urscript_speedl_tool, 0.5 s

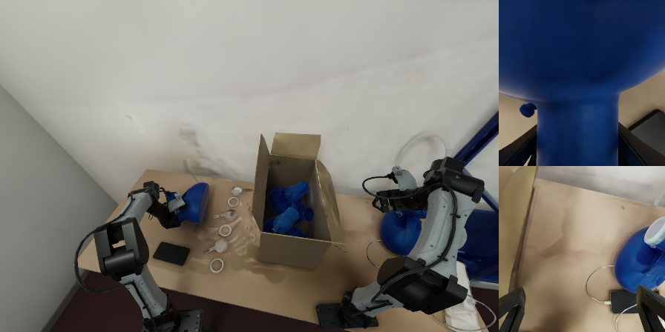R 468 575 361, -3 90 43, 100 1 6, 98. L -373 801 427, 23 96 12, 66 -7 -75, 53. Camera 880, -2 72 69, 100 3 0

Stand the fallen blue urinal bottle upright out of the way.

speedl(in_tool([0.000, 0.000, 0.000, 0.00, 0.00, 0.00]), a=5) # right
rq_move(0) # right
speedl(in_tool([0.021, 0.005, -0.082, 0.00, -0.01, 0.00]), a=5) # left
rq_move(223) # left
